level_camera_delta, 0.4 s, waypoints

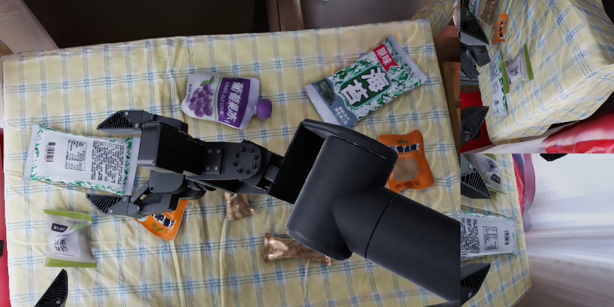R -171 878 160, -86 50 11, 13 0 99, 84. L -237 841 28, 30 68 66, -91 0 41, 79. Camera 923, 0 98 19, 100 0 0

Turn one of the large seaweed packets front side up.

R465503504500504500501 L500500500500500500501
